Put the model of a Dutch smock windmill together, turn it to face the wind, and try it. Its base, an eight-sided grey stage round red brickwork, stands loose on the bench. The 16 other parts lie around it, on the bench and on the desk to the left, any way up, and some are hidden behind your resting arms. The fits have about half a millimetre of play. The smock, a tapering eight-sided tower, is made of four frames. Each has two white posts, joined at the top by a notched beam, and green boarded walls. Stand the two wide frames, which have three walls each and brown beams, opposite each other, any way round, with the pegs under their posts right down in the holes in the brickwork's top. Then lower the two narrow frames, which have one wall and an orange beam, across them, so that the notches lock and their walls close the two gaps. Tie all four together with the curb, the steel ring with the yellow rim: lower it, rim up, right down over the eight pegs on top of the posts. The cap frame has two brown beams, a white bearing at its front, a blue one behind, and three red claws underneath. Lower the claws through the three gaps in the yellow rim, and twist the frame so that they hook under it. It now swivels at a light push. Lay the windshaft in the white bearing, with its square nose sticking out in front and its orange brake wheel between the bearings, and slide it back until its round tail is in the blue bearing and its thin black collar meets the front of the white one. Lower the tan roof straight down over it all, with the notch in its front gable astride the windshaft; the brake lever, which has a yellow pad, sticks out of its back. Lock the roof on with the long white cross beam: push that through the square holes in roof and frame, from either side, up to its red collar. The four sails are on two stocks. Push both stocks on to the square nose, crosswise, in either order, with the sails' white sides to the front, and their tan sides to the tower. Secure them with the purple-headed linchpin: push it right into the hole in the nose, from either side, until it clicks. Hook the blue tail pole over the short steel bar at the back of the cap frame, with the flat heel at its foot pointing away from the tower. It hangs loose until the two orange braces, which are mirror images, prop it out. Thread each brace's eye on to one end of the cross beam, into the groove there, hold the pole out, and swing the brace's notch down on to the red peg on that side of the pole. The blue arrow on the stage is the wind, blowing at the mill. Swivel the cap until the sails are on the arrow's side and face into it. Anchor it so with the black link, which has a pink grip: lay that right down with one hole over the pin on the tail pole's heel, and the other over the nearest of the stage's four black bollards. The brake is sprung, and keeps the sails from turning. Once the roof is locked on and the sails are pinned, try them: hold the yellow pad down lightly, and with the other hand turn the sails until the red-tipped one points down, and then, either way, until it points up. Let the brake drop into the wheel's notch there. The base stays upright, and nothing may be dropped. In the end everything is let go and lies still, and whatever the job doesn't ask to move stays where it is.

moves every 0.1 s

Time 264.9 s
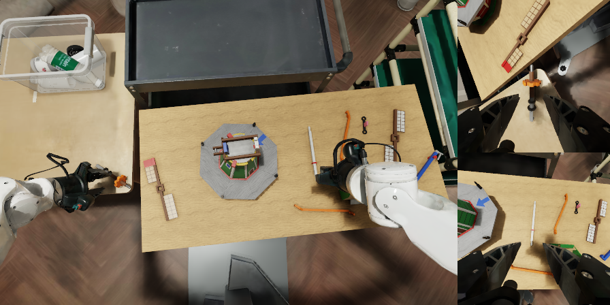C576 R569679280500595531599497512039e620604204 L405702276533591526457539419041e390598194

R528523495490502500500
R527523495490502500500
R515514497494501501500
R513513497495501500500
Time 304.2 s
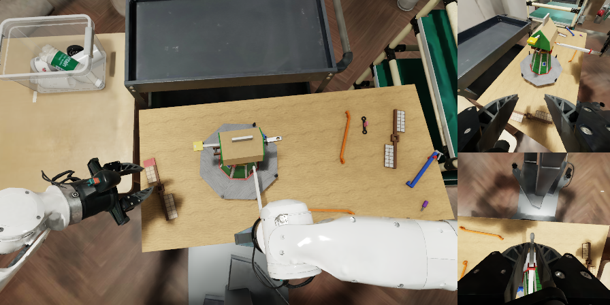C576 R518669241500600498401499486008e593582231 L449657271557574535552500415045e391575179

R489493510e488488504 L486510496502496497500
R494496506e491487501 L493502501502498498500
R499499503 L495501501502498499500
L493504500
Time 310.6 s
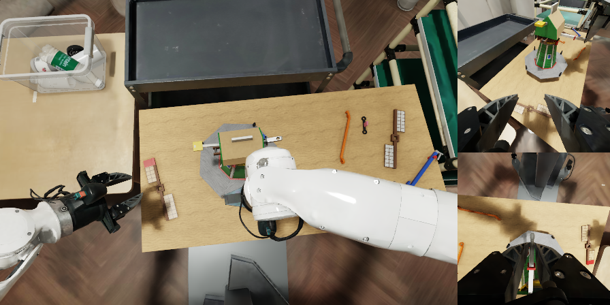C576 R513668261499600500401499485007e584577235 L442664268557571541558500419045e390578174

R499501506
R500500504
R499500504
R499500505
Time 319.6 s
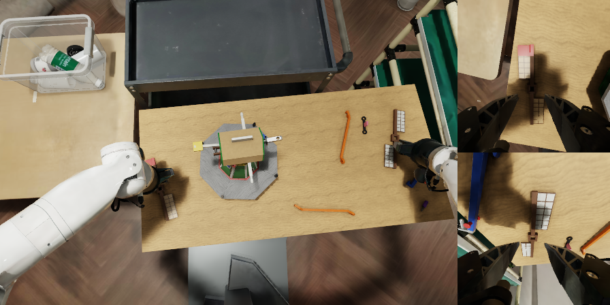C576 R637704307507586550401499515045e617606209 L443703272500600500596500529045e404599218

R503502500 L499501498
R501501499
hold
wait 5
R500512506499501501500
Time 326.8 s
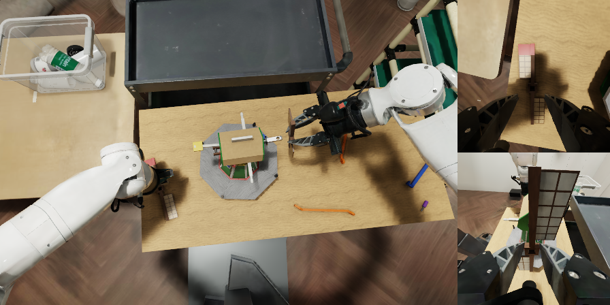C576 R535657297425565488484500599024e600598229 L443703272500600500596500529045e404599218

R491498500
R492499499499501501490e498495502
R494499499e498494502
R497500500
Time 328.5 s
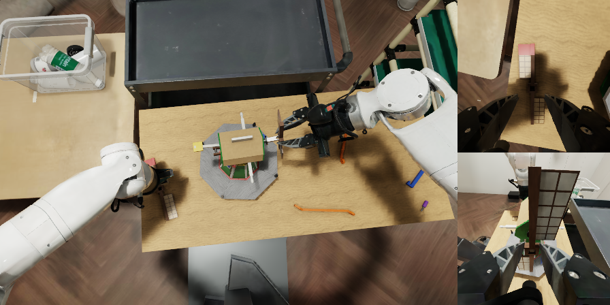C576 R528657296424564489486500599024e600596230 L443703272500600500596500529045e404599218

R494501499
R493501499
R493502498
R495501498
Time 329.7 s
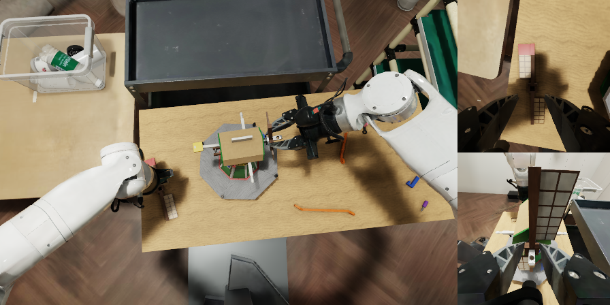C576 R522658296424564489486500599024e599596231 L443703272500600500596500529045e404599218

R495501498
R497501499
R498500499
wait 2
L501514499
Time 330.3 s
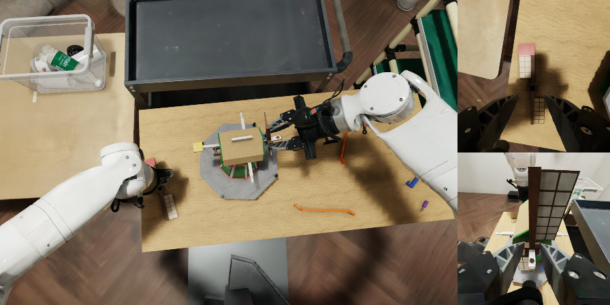C576 R522659295424564489486500599024e598597231 L443703272500600501596500529045e404600218

L502527498500500501500
L501531496
L502529498
L501520499e503516502
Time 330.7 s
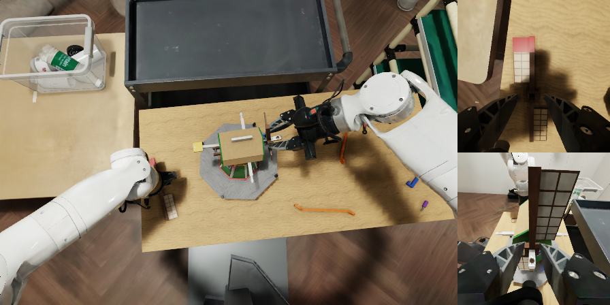C576 R522659295424564489486500599024e598597231 L443714272499600501596501529045e406604220

L501513498e501513499
L500507497
L499504498
L500501501500500500460
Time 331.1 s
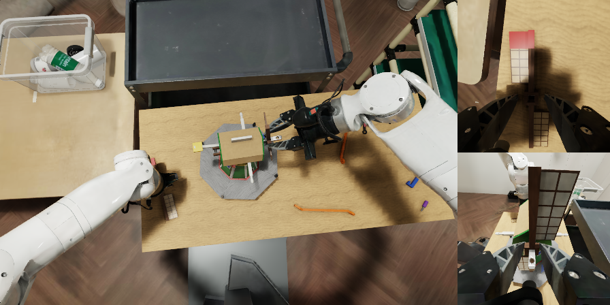C576 R521658295424564489486500599024e598597231 L443716272499600500596501529037e406607220

L500501501500500500460
L501500500500500500471
L501500500500501500477
L501500500500501500477
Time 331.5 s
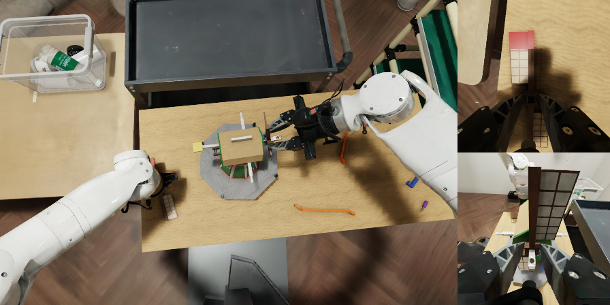C576 R521658295424564489486500599024e598597231 L443717272499600500596501529024e406607220

L501500500500500500477
L501489500
L501478500
L501471502
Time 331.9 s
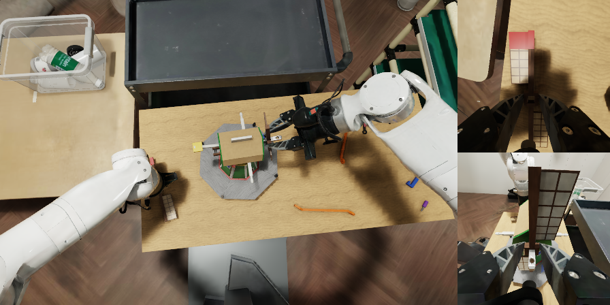C576 R521658295424564489486500599024e598597231 L443711271498600500596502529024e405605219

L500471502
L500483502e493499493
L500494502e496504495
L499502497
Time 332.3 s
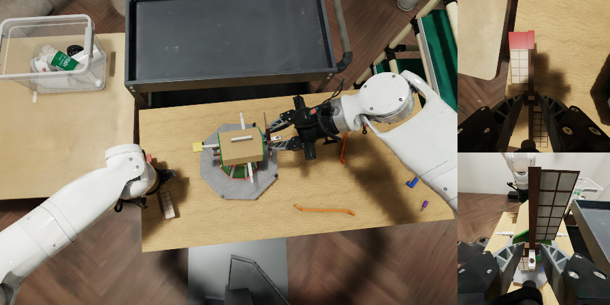C576 R521658295424564489486500599024e598597231 L443705272499600501596501529024e403604217

L499501498
hold
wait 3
R500500500500500500517 L504493499501500497490
R500500500500500500517 L508487498502500494490
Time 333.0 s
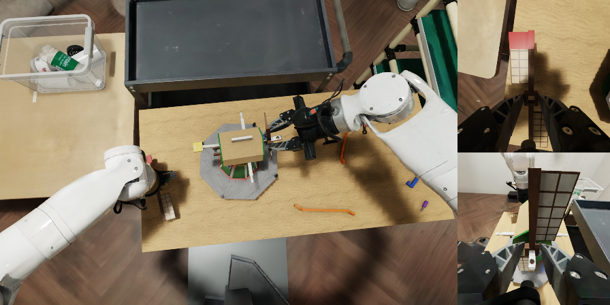C576 R521658295424564489486500599031e599596231 L444704271501600501596499529024e402603216

R504498501500500500514 L512477499503500490490
R508495502 L513471498503500488490
R516487503 L513468499503499488490
R524480504 L513468498503499488490
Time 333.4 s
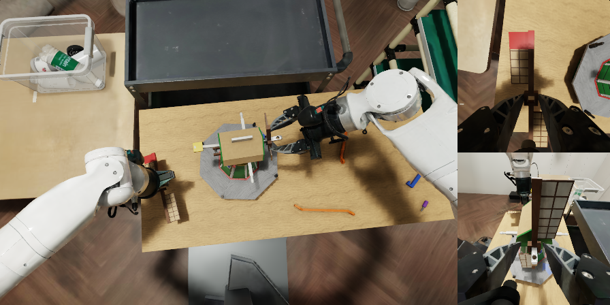C576 R525655295424564488485501599039e599596230 L450692270517598505594482528024e397601209

R519475500495504502495 L515468498504499487490e486502478
R511474494489506504495 L515469498504499487490e487504478
R503476490486507505500 L513474494502499487490
R499477489484508505500 L514472495502499486490
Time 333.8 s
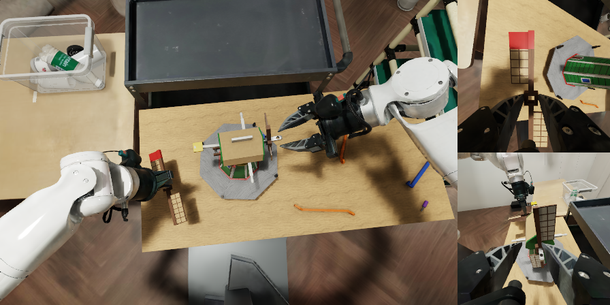C576 R528645292420557484493519598035e602594228 L458680269536593510589463526024e392601200

R496478486484507505500 L515470498503499486490
R496479486484507505500 L515470498504500486490
R497481485484507505500 L516470497504500486490
R497483485484507505500 L516470497503499486490
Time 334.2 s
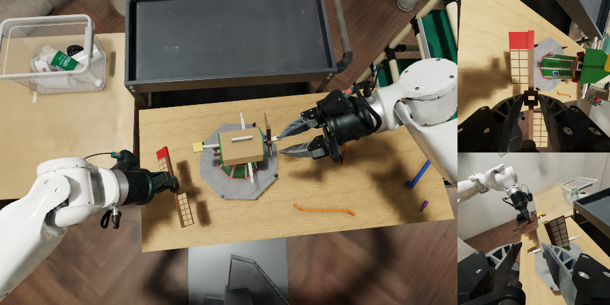C576 R526637285414547479501543590035e605593225 L465668268554583515579444524024e390600194

R496485486484508506500 L517470497503499485490
R496486486484508506500 L517470497504499485490
R496488485483507505500 L517471496504500485490
R496489485483507505500 L518472496504500484490
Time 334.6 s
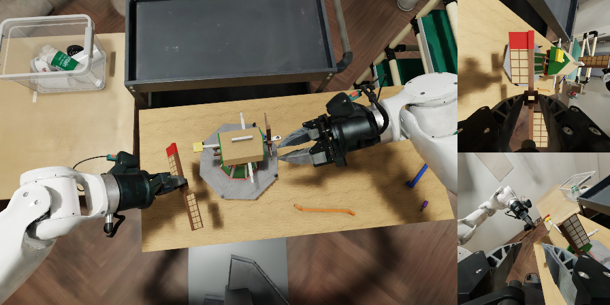C576 R524631279409535479507565576035e609594220 L473655267571567520565426519024e388601188

R496490485484507505500 L519473496504499483490
R496492485484507505500 L519474495503500484490
R495493485483507506500 L519474495503500483490
R496494485483507506500 L520474495504500482490
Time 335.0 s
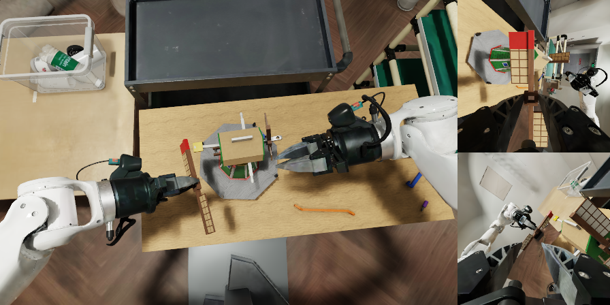C576 R522627273404522482509582556035e614596214 L482643266586546524544411514024e387601184

R496496484483507505500 L520477495504500483490
R496497484483507505500 L521478495504499482490
R496499484483507505500 L522479494504500482490
R496501484483507505500 L522482493503500482490
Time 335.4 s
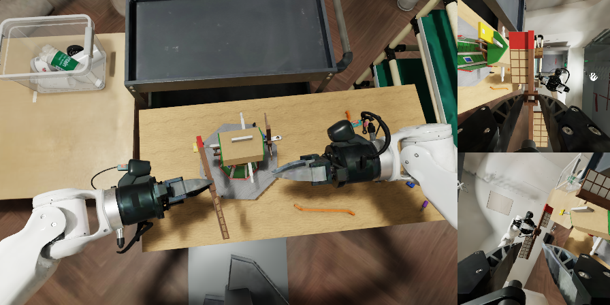C576 R520625267401511488507594532035e618598208 L491632264594519527518402506024e387603183

R496503484483507505500 L523482495503500482490
R496504484483507505500 L523484493503501483490
R498504490490504503500 L515492495502501490490e502510508
R494504491490504503500 L506500497500501497490e501508503
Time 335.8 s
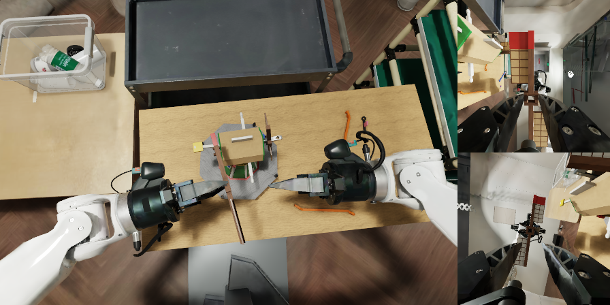C576 R518626261400504495503599512035e621599202 L498626263596500527500400500024e388605186

R490503490486506504500 L501506498
R493503490491504503500 L501503499
R493501496497501501500
R491501500
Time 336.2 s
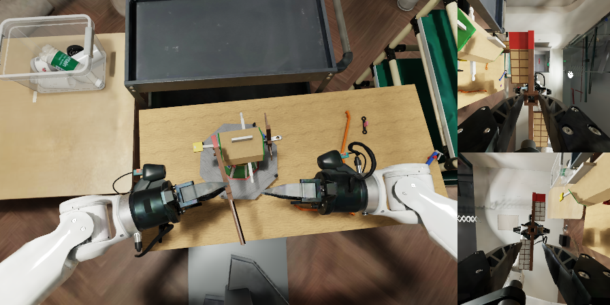C576 R514627258400501499501600501035e622599200 L498627263596500527500400502024e388606186

R490502500
R492501500499501500500
R494501500
R495501500
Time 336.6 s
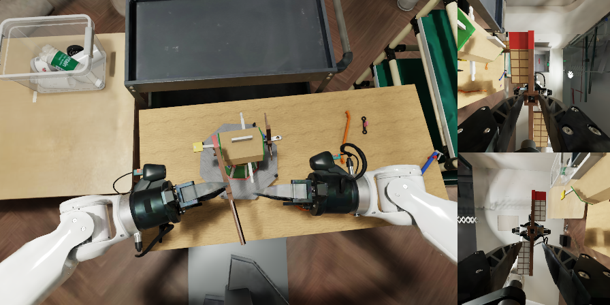C576 R511627258400500499500600500035e621599201 L498627263596500527500400501024e388606186

R495501500
R494501500
R495501500
R498502501
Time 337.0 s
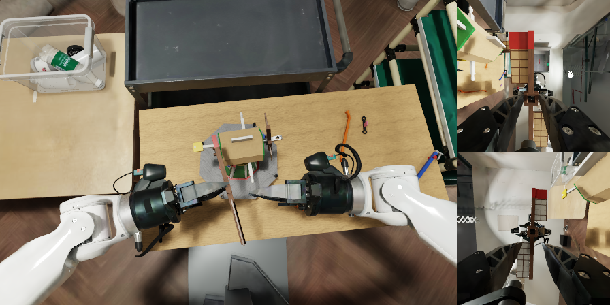C576 R508627258400500499500600500035e621599203 L498627263596500527499400501024e388606186

R500502501e499495502
R501501501
R502501501
R501501501
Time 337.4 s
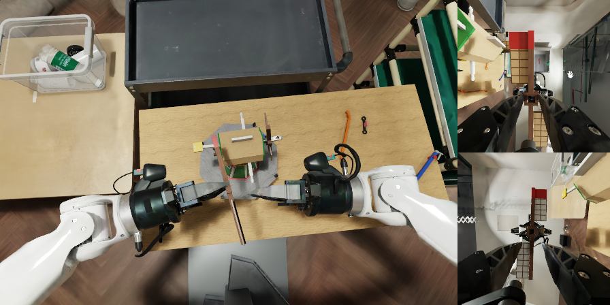C576 R508627258400501499501600500035e620598204 L498627263596500527499400501024e388606186

R501501501
R501501501
R501501501
R501501501
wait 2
R490499501500500500495
R478498500500499499495
R474499498
R476499499
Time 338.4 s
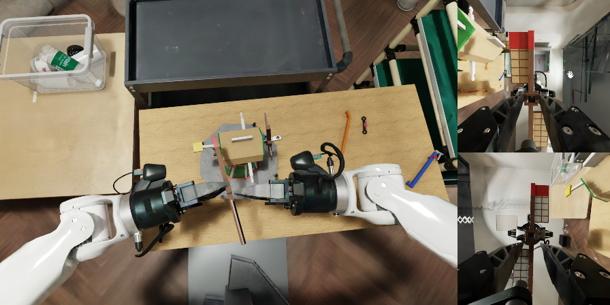C576 R500627258400502499502600500031e618597208 L498627263596500527499400501024e388606186

R484499499
R490499498
R495499500
R497499499
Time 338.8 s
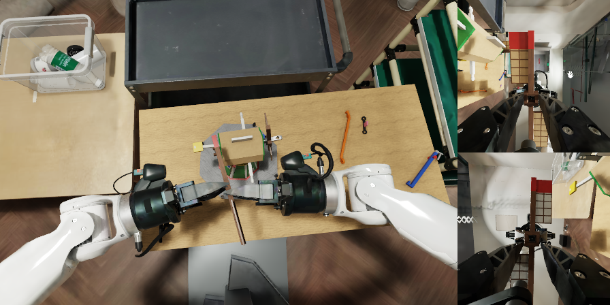C576 R497627258400502499502600500031e616596211 L498627263596500527499400501024e388606186

R498500499500500501469
R498500499500500501469
R499500499500500500483
R499499499500500500492
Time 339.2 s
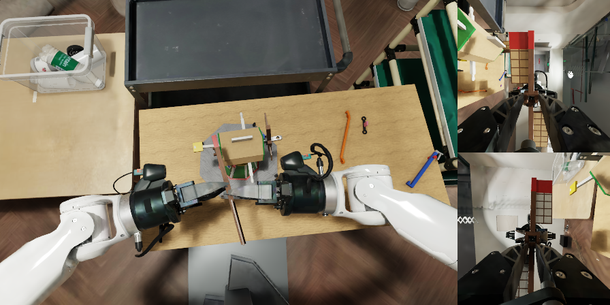C576 R497627258400501499501600500009e616597211 L498627263596500527500400502024e388606186

R499500499500499500492
R499500499500499500492
L500500500500500500520
L500500500500500500520
L500500500500500500515
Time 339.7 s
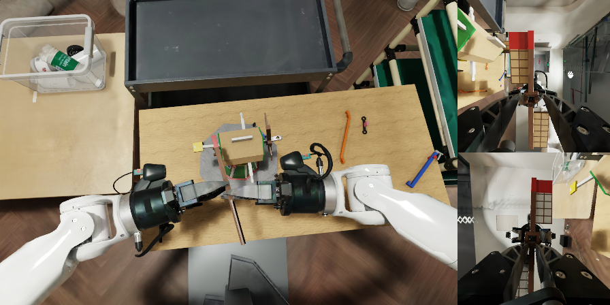C576 R497627258400501499501600500009e616597211 L498627263596500527500400502041e388606186

hold
hold
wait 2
L489500497
L481500495
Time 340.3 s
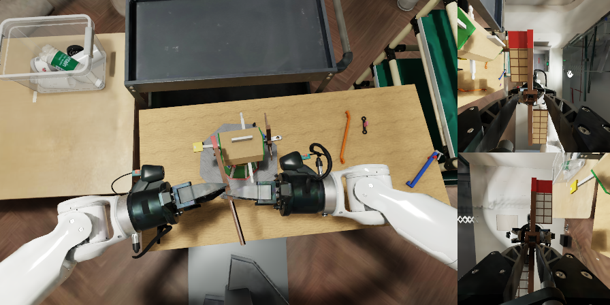C576 R496627258400501499501600500009e616597211 L496627261597499526499400501042e387605184

L478501497
L486502499
L488502500
L488502498
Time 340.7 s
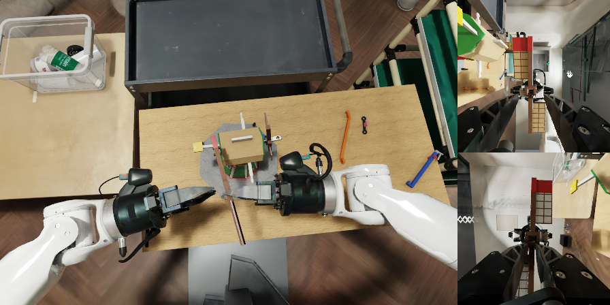C576 R496627258400501499501600500009e616597211 L491627260596499526499400501042e386604180

L487502499
L489502499
L491502499
L492502499
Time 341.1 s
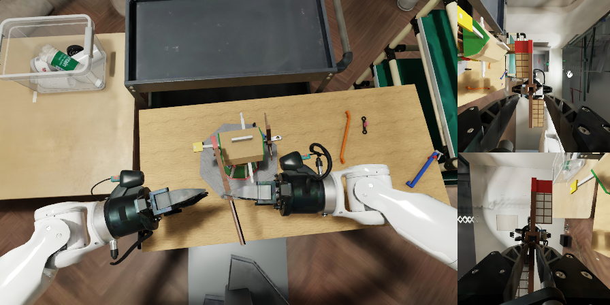C576 R496627258400501499501600500009e616597211 L487626259596499527499400501042e386604177

L492502499
L492502500
L493503500
L496503500
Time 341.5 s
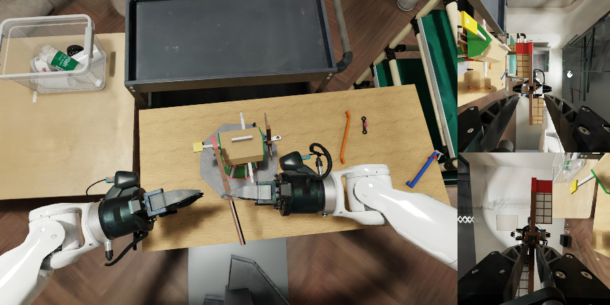C576 R496627258400501499501600500009e616597211 L485627259596499527499400501042e386603176

L498502500
L498502500
L498502500
L499502500
L499502500
L499502500
L499502500
R505496504501502498492 L493507501502502503500
R511492509502505496492 L488511502505504506500
R518485515504508495492 L482515506508506510500
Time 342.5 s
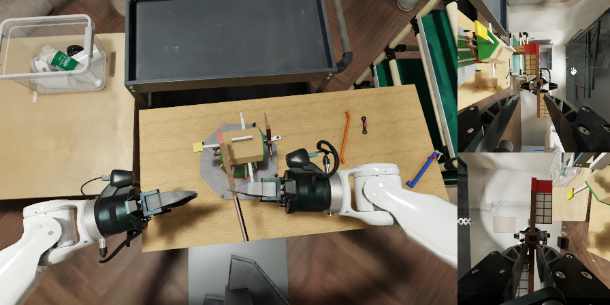C576 R499625261400506503506600502009e618596208 L482631259597505523506400497042e386603176

R522483518505509493492 L479517506510508512500
R524484521506509492492 L477518508511508512500
R525487521506509492492 L477518507511508513500
R526495521505507492492 L478518508511508513500
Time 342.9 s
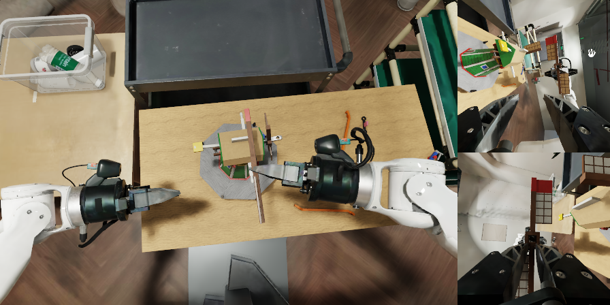C576 R509621269403517516518598508009e621594200 L472639261597522512524405480042e386604180

R526501522505506493492 L478518508511508512500
R526509523503505494492 L478518507510509512500
R525513521502503495492 L478518507510509513500
R524518520501501497492 L478518508511508513500
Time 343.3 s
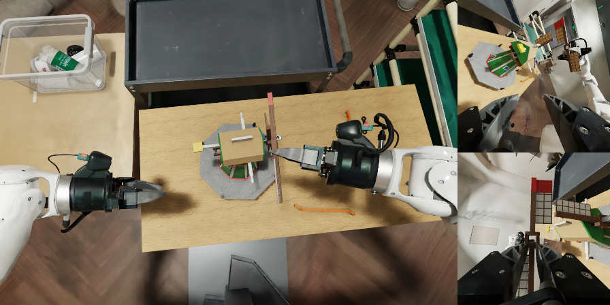C576 R519625278405524522527596512009e622594199 L462648263592539504538416462042e387604184

R522522518 L478518507511508512500
R521526517498500499492 L478517508511508512500
R519527516497499500492 L478518507511508513500
R518528515496498502492 L478518507511509513500
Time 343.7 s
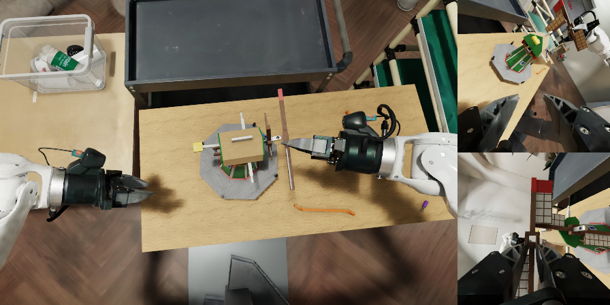C576 R526634285405524519526596511009e620595205 L452656265583556501547431445042e388604187

R518530514496498502492e493512517 L477518507511509512500
R517532514496499503492e492514517 L478518507511508512500
R515529513496499504492 L478518506510508512500
R510519508497500502492 L487510504506505507500
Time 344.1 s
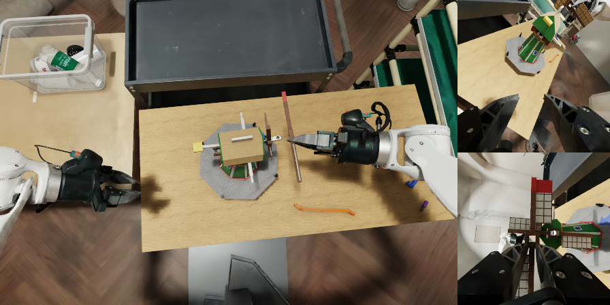C576 R532646289403521515522597506009e616600212 L442664267572570501550449430042e388604189

R509516507498500502492 L497502503
R508516507498499503492
R508519507497499501492
R507513505498499501492
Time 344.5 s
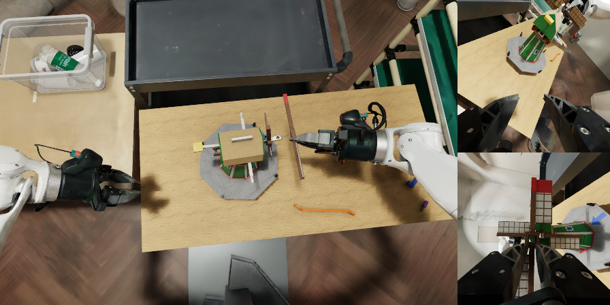C576 R535652292402518512519598503009e613603217 L442664267571570501550450430042e388604189

R501509504
R496507503499500501492e494497509
R495505501e494495509
R497506501
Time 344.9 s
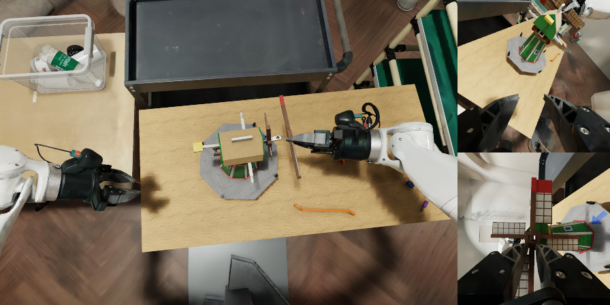C576 R533655292402517511518598502009e610603220 L442664267571570501550450430042e388604189

R498505502
R497504501499500501492
R497505501
R498504501
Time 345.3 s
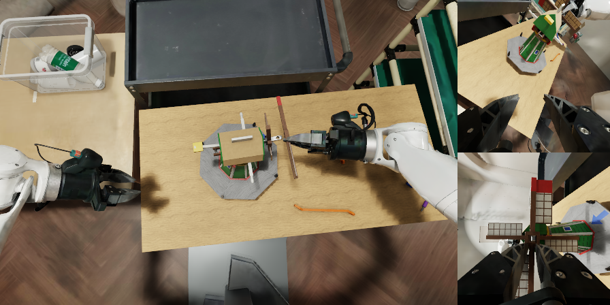C576 R532657292402517511517599501009e609604221 L442664267571570501550450430042e388604189

R499502501e496495505
Re497494504
hold
hold
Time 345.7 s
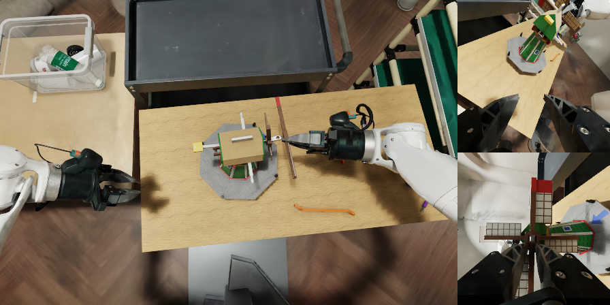C576 R531657293402517511517599501009e608603222 L442664267571570501550450430042e388604189

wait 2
R499500500
R497501499
R496501498
R496501498
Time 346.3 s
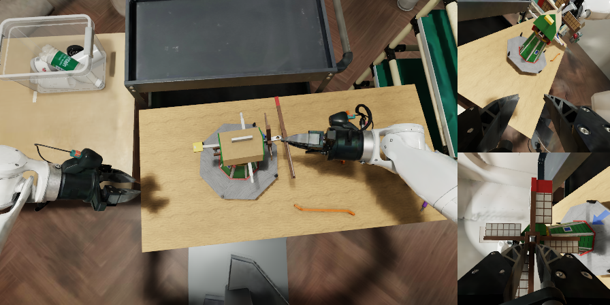C576 R530657293402517511517599501009e608602222 L442664267571570501550450430042e388604189

R496501499
R495501499e496494504
R494501498e496493505
R493502497
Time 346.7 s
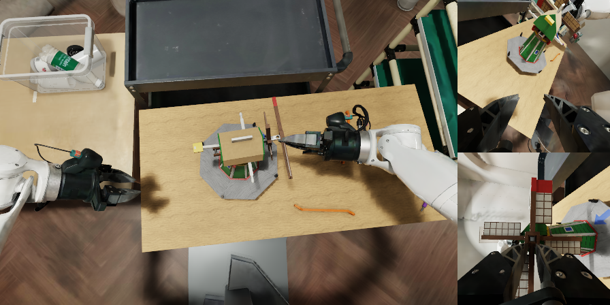C576 R529658292402517512517599502009e607601223 L442664267571570501550450430042e388604189

R494501498
R494501498
R494501499
R493501498
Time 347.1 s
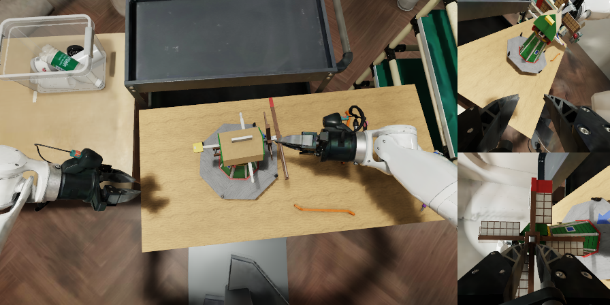C576 R527658292402517512517599502009e606601224 L442664267571570501550450430042e388604189

R493501498
R493501498e496495505
R494501498e495494505
R495501498
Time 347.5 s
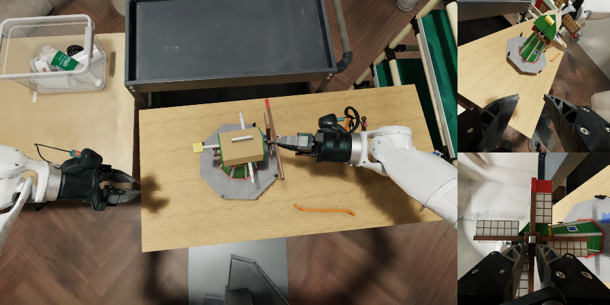C576 R524658292402517511517599502009e605599225 L442664267571570501550450430042e388604189

R496501499
R497501499
R499500499
R499500499
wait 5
R500500499500500500517
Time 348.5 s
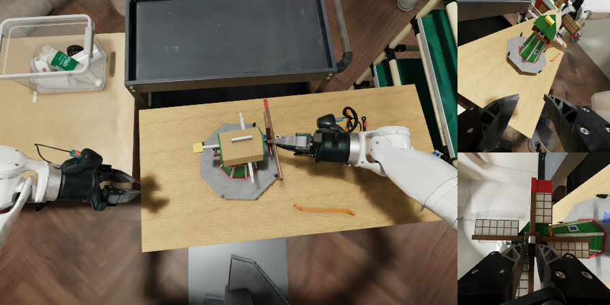C576 R524658291402517511517599501010e605599225 L442664267571570501550450430042e388604189

R500500499500500500517
R500500500500500500513
hold
hold
